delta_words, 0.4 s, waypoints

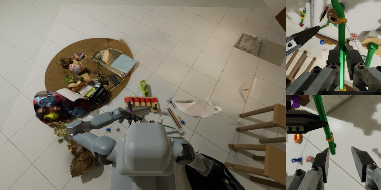R 32 1248 214, -49 75 45, 83 56 -1, 35. L 6 1237 264, 72 69 -2, -39 42 82, 10. Camera 1453, 2 91 41, 100 -2 0

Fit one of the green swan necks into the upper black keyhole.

R right 0 open 1 L right 39 up 18 away 5 tipaway 9 cw 16 tipleft 3 close 10
